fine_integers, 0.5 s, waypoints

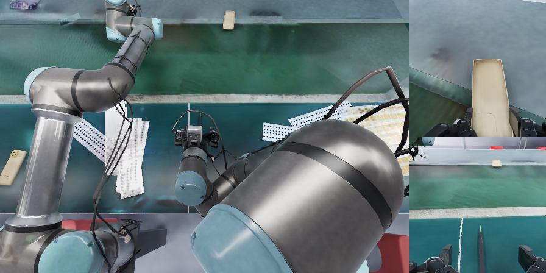R 400 28 86, 82 -4 -58, -5 -100 0, 87. L 1037 419 42, 59 25 -77, 40 -92 0, 52. Camera 76 0 769, 39 1 -92, 1 -100 -1
39990,2797,8634,27690,-621,14357,8747,103702,41882,4179,-27721,-5774,-10109,5215

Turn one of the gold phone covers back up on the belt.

40209,2922,8977,27682,-603,14336,8724,103715,41851,4281,-27725,-5759,-10106,1210
